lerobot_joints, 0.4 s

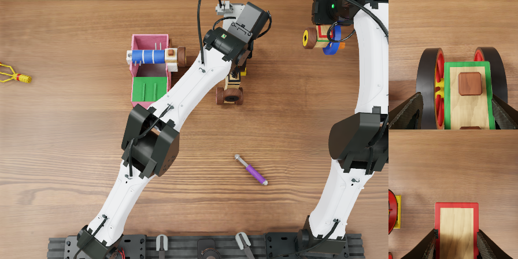R joints -4 126 134 -68 -2 -2, 528 -290 247, 50 -1 -86, -4 -100 -1, 31. L joints -38 144 138 -49 -21 -29, 527 -74 141, 64 -3 -76, -3 -100 2, 52. Camera 20 23 905, 32 0 -95, -2 -100 -1
{"right_j1.pos": -4.2, "right_j2.pos": 125.8, "right_j3.pos": 134.4, "right_j4.pos": -68.4, "right_j5.pos": -2.3, "right_j6.pos": -2.2, "right_grip.pos": 34, "left_j1.pos": -38.1, "left_j2.pos": 144.3, "left_j3.pos": 138.1, "left_j4.pos": -49.2, "left_j5.pos": -21.4, "left_j6.pos": -29.2, "left_grip.pos": 57}

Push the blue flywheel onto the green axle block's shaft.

{"right_j1.pos": -4.2, "right_j2.pos": 125.8, "right_j3.pos": 134.4, "right_j4.pos": -68.4, "right_j5.pos": -2.3, "right_j6.pos": -2.2, "right_grip.pos": 0, "left_j1.pos": -30.7, "left_j2.pos": 120.4, "left_j3.pos": 105.0, "left_j4.pos": -27.0, "left_j5.pos": 3.4, "left_j6.pos": -21.7, "left_grip.pos": 58}
